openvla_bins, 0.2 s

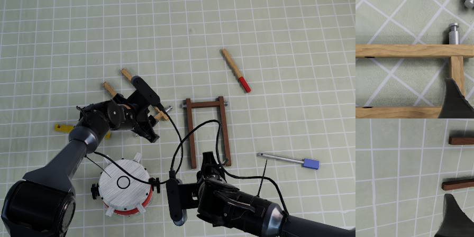R 69 138 942, 4 1 100, -14 -99 2, 20. L -70 -2 1105, 38 1 92, 65 70 -28, 28. Camera 1074, 0 -37 -93

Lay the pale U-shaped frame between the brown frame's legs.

128 128 128 128 128 128 48 128 128 128 128 128 128 73
